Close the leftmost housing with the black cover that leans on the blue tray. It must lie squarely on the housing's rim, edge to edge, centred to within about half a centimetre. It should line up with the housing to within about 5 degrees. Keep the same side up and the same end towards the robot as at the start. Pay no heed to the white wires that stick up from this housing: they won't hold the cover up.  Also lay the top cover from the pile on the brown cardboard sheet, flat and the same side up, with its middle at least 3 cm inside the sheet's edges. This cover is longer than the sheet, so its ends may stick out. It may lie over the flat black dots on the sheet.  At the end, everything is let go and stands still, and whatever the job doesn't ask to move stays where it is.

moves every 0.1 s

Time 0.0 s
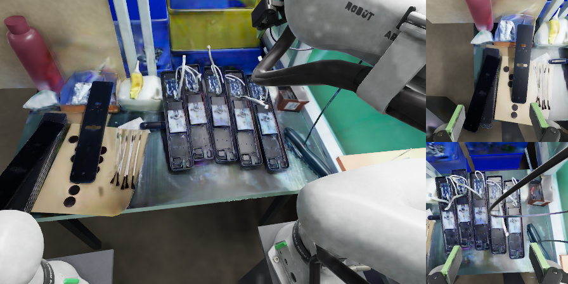C554 R541576376492586550599501515091e586534231 L393579347492589546599500516090e433535203

L502508503
L505517506498501500500
L511537514496502500500
L516553522495502500500
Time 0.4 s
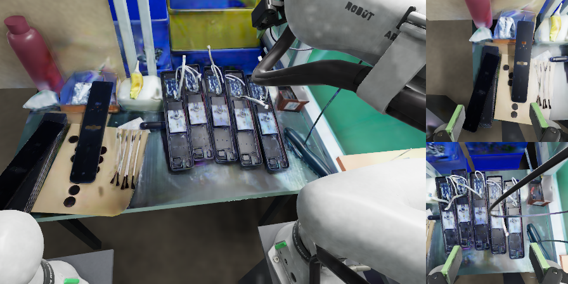C554 R541576376492586550599501515091e586534231 L394585348493590544599501515090e432533205

L521568529493503499500
L525576533492503498500
L526580535491502498500
L527582537491502498500
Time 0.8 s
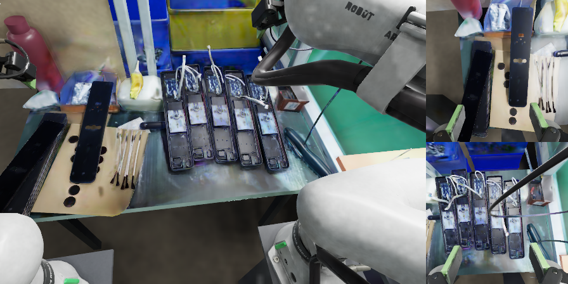C554 R541576376492586550599501515091e586534231 L400606355494593537599502511090e428522218

L526582537491502498500
L526583538490502497500
L526584538490501497500
L526584540490501497500
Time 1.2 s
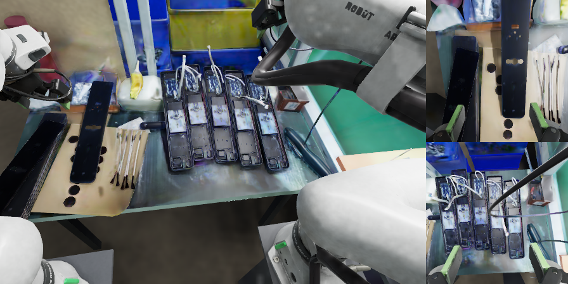C554 R541576376492586550599501515091e586534231 L407630363496596529600502507090e423510245

L525580541491501498500
L525577541491501498500
L522566538493501498500
L518556534494501498500
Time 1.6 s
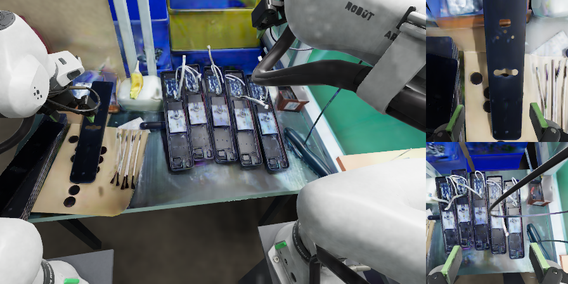C554 R541576376492586550599501515091e586534231 L413651370499598520600500504090e420509275

L513539528496500499500
L509526522
L507515518
L506508514
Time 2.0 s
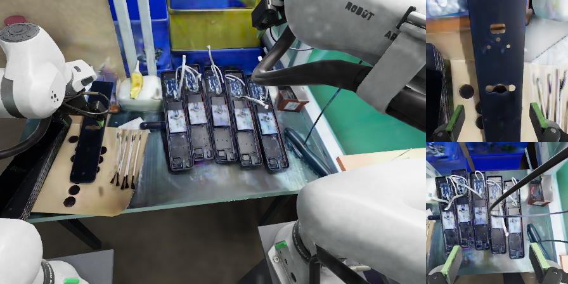C554 R541576376492586550599501515091e586534231 L415661375500599516600500504090e418512289

L504503511
L503500509
L503499508
L502498508
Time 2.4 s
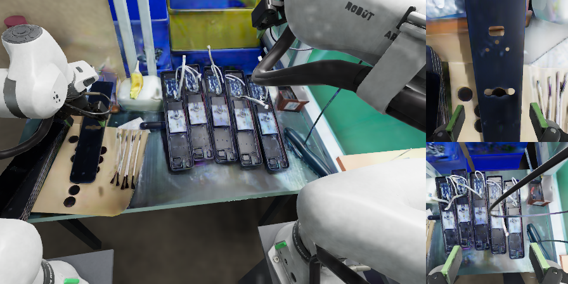C554 R541576376492586550599501515091e586534231 L416662375500599516600500504090e418513291

L502498507
L502498506
L502499504
L501500502
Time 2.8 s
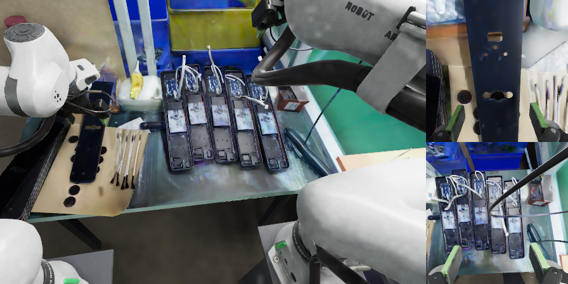C554 R541576376492586550599501515091e586534231 L417661377499598517600500504090e418513291

hold
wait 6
L500507501
L500515501
L500521502
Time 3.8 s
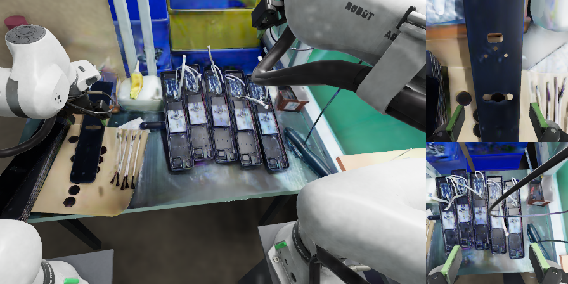C554 R541576376492586550599501515091e586534231 L416663377499598518600500504090e418514293

L501525502
L501522503
L501518504
L501511504
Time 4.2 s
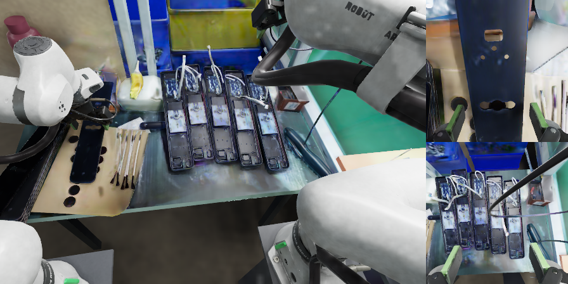C554 R541576376492586550599501515091e586534231 L417669377499598517600500504090e418516299

L500505503
L500501502
hold
hold
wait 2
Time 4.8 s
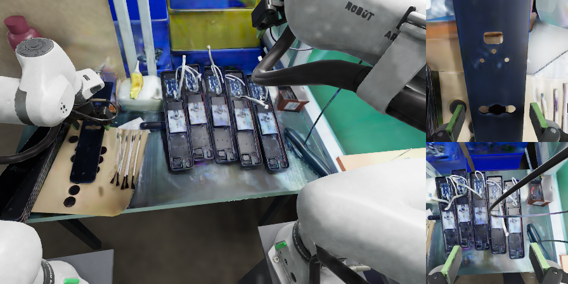C554 R541576376492586550599501515091e586534231 L417670378499598517600500504090e418517300

L500500500500500499460
L500500500499500499460
L500500500499500499460
L500500500499500499460
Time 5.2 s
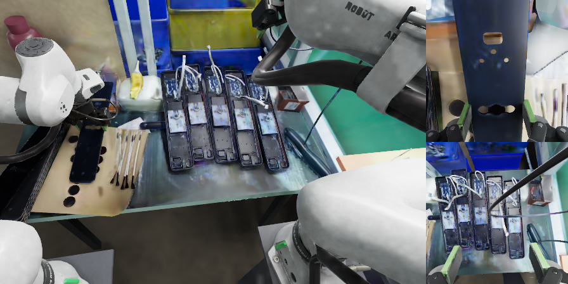C554 R541576376492586550599501515091e586534231 L417670378499598517600500505072e418517300

L500500500499500499460
L500500500499500500460
L500500500499501500460
hold
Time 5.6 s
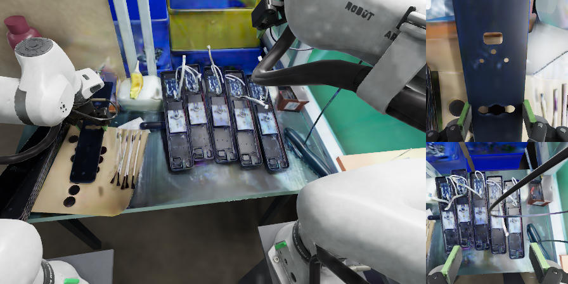C554 R541576376492586550599501515091e586534231 L417670378500598517600499505072e417517300

hold
hold
hold
L500486499
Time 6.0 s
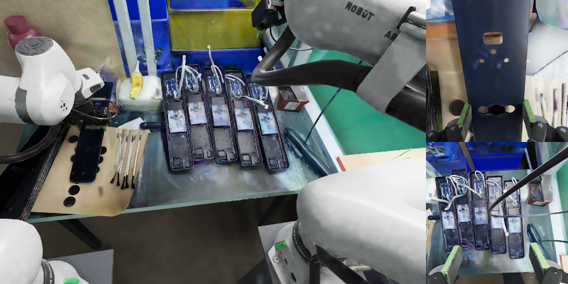C554 R541576376492586550599501515091e586534231 L417670378500599517600499505072e417517300

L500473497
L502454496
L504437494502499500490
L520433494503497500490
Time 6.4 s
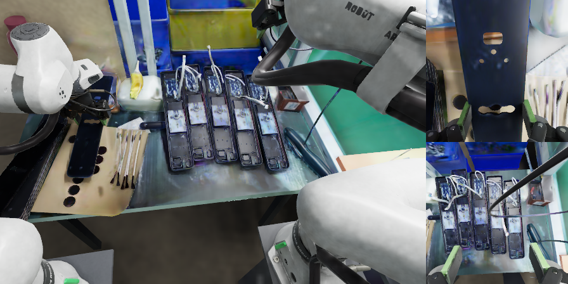C554 R541576376492586550599501515091e586534231 L418661380501599516600499504069e418514293

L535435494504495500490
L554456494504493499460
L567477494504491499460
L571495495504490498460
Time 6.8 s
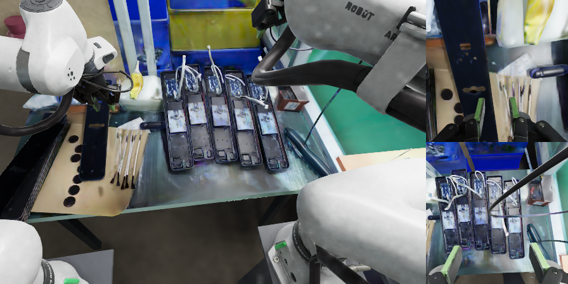C554 R541576376492586550599501515091e586534231 L434647381501598520600497508033e422510281

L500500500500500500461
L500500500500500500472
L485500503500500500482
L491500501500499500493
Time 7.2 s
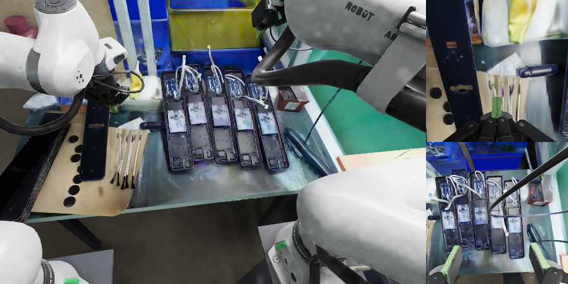C554 R541576376492586550599501515091e586534231 L437647381501598520600497508000e423510281

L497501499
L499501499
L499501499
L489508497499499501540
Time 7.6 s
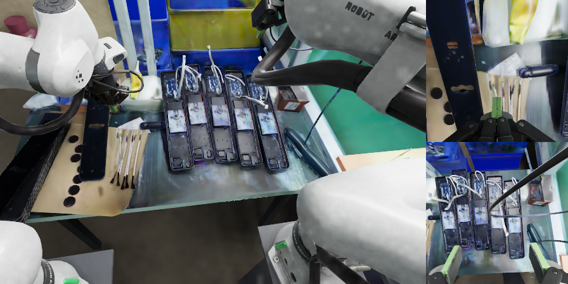C554 R541576376492586550599501515091e586534231 L437647381501598520600497508001e423510281

L479515496499498501540
L466525494499497502540
L456533493499497502540
L455535493500497502540
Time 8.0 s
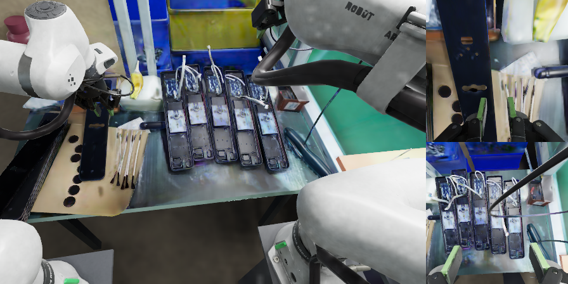C554 R541576376492586550599501515091e586534231 L428652380500599517599498512038e421511285

L459534493500498502540
L471526495501499502540
L481518496502500502537
L491510498502500501527
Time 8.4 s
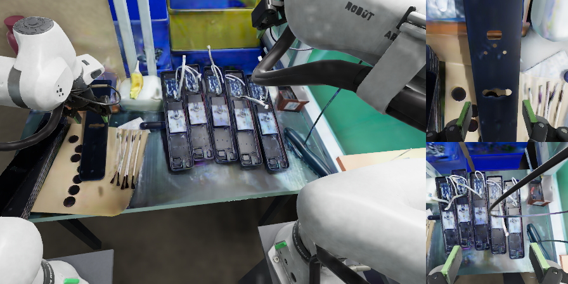C554 R541576376492586550599501515091e586534231 L419660378498599515599500514078e418513291

L496504499503500501517
L499501500503500501507
L499500501503500501500
hold
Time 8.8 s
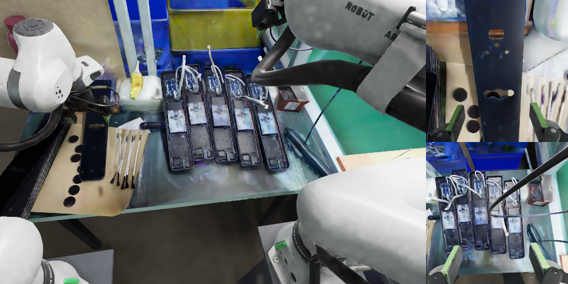C554 R541576376492586550599501515091e586534231 L418661378498599515599500513090e418513292

hold
hold
L501501498
L501501497
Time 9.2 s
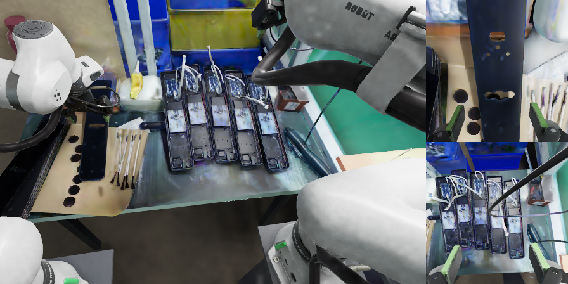C554 R541576376492586550599501515091e586534231 L418661379497599517599500514090e418513292

L501501498
hold
hold
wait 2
L500507501
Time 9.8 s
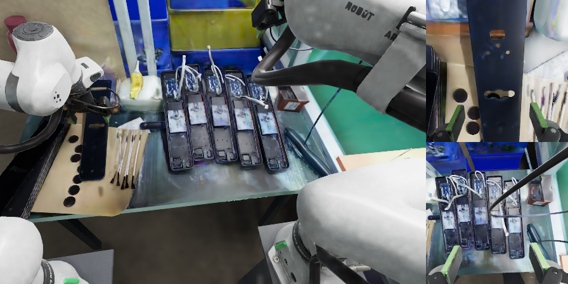C554 R541576376492586550599501515091e586534231 L418661378497599517599500514090e418513292

L500514503
L500521504
L500526505499500499500
L501524506
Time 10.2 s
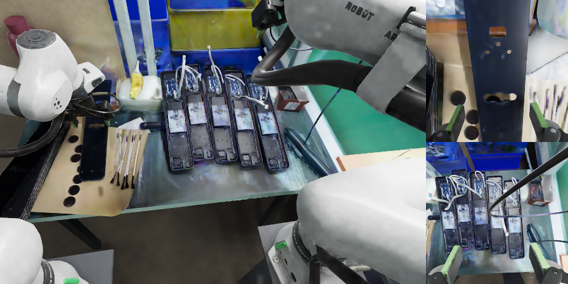C554 R541576376492586550599501515091e586534231 L418666378497599517599500514090e417515296

L500520508
L500512509
L500506509
L500503508
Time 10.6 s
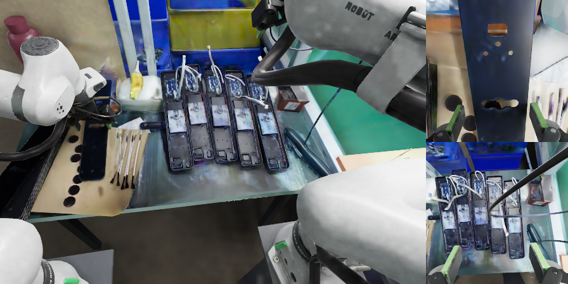C554 R541576376492586550599501515091e586534231 L418669378498599516599500514090e417517300

L500501507
L500501507
L500501505
L500502503
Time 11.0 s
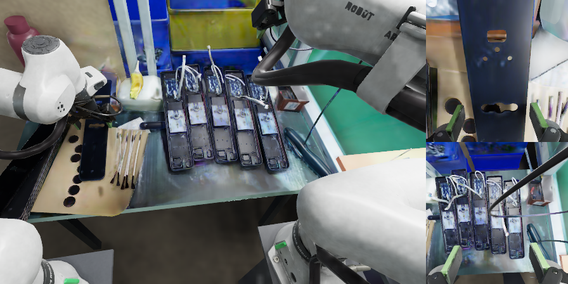C554 R541576376492586550599501515091e586534231 L418669380498599517599500514090e417517301

hold
hold
hold
hold
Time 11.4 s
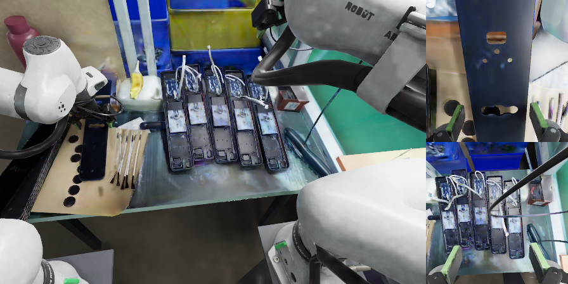C554 R541576376492586550599501515091e586534231 L418670380498599517599500514090e417518301

hold
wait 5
L500499499500500500460
L500499499500500500460
L500499499500500500460
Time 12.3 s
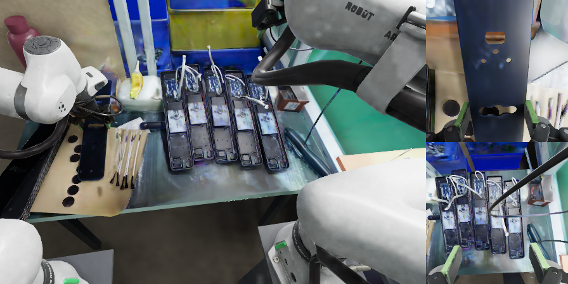C554 R541576376492586550599501515091e586534231 L418670380498599517599500514074e417518301

L500499499500500500460
L499499499500500500460
L499499499500500500460
L499499499500500500460
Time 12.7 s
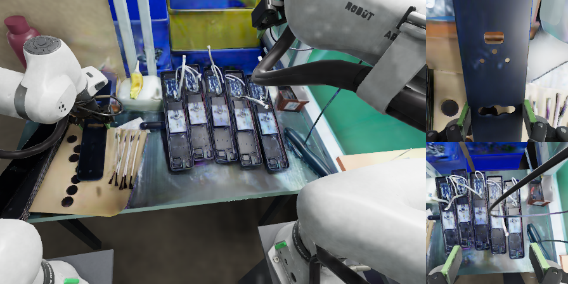C554 R541576376492586550599501515091e586534231 L418670380498599517599500514072e417518301

hold
hold
hold
hold
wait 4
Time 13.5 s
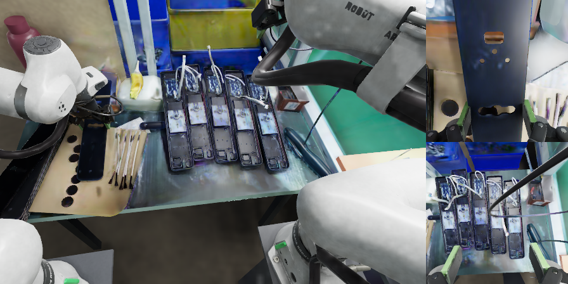C554 R541576376492586550599501515091e586534231 L418670380498599517599500514072e417518301

hold
hold
hold
L500485498
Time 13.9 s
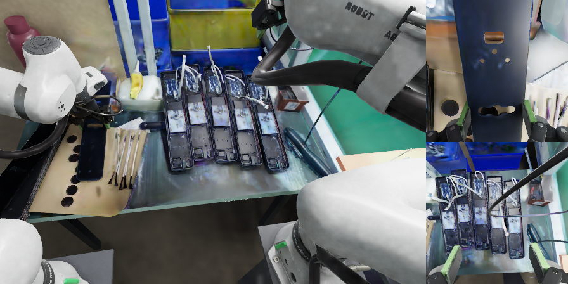C554 R541576376492586550599501515091e586534231 L418670380498599516599500514072e417517300

L501472497
L503454496
L505440496
L520438496502501499490
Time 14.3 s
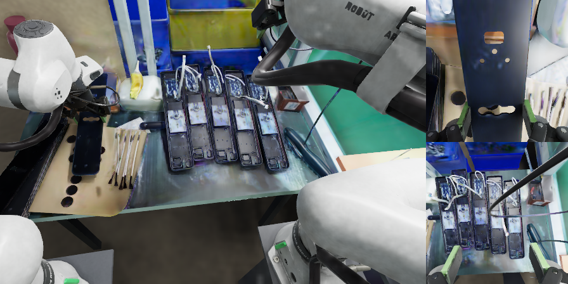C554 R541576376492586550599501515091e586534231 L417660380498599516599500516072e418514292

L534441496503501499490
L554461498504500498490
L568480501504499497490
L576495503504497496490
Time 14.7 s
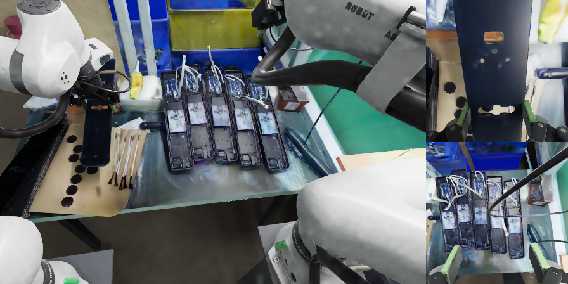C554 R541576376492586550599501515091e586534231 L430647379498598519599499516072e422510280

L579504506504496495490
L569506509504497496490
L561507513505497496490
L547506516504498496490
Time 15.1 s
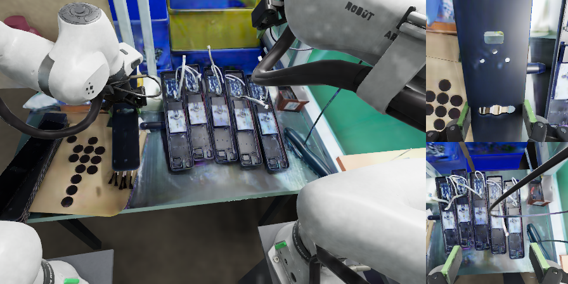C554 R541576376492586550599501515091e586534231 L448648378499598521598497518072e425510280

L537506517504498496490
L527505517503499496490
L520504515503500497490
L517503514502500497490
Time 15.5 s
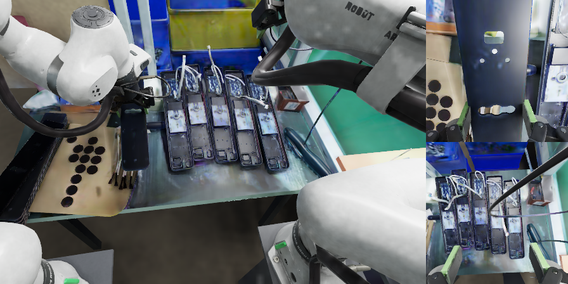C554 R541576376492586550599501515091e586534231 L452649379499598522598496520072e425510283

L516502513502500497490
L516502513502500497490
L516502512502501497490
L514503510502501497490
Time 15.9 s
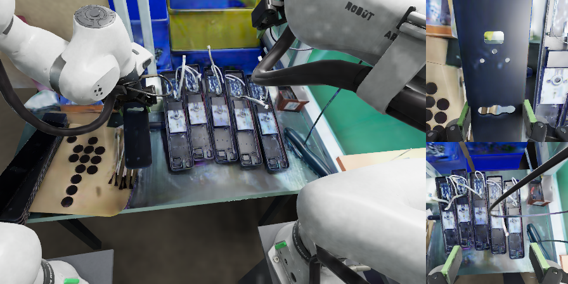C554 R541576376492586550599501515091e586534231 L454648381500597523598495520072e425511284

L510503507
L505502504
L501501502
hold
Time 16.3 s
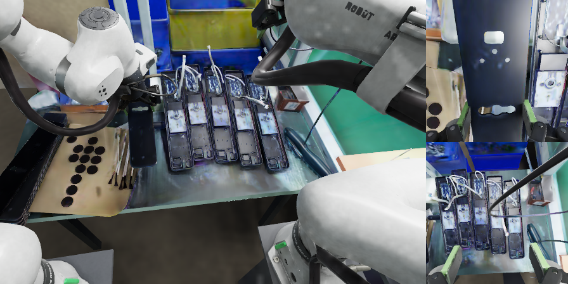C554 R541576376492586550599501515091e586534231 L456650382502597524598493519072e426512287

L498498499
L497498499
L497498499
L497498499
L497498499
L498498499
L498498498
L499498498
L499498498
L499498498
L499499498
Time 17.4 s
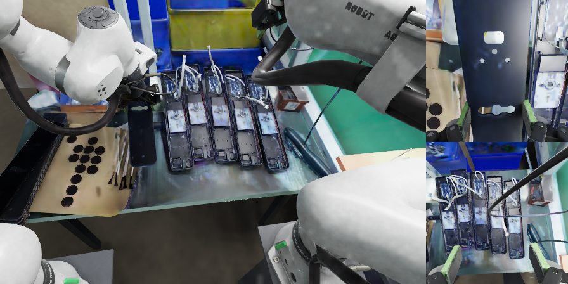C554 R541576376492586550599501515091e586534231 L456649383502597525598493519072e426512286

L499500497
L499501497
L499501497
hold
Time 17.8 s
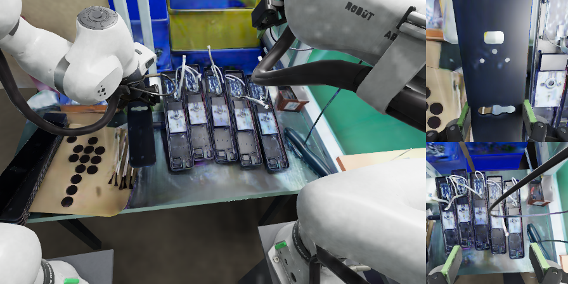C554 R541576376492586550599501515091e586534231 L456649382502597524598493519072e426511286

hold
hold
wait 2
L511503503
L522505506
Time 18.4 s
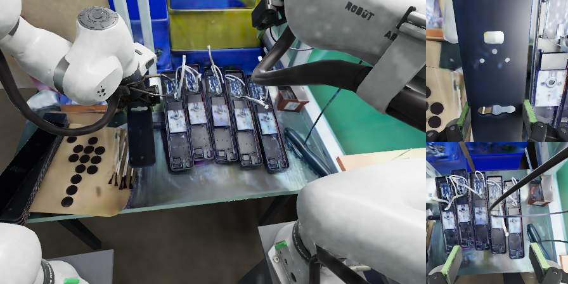C554 R541576376492586550599501515091e586534231 L456649382502597525598494518072e426512286

L538509511499499500490
L551513516
L558518520498498499490
L560522523497497499490
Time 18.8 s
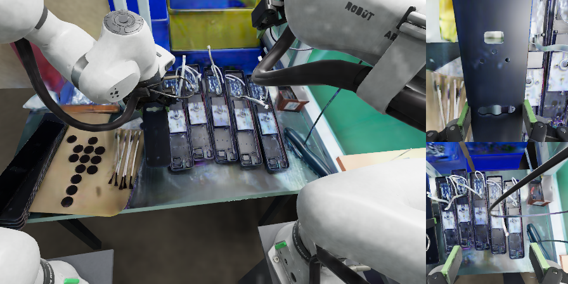C554 R541576376492586550599501515091e586534231 L467649383502596526598493518072e427513289

L550528523496497499490
L540532524496497500490
L524535522497497500490
L513536519497497501490
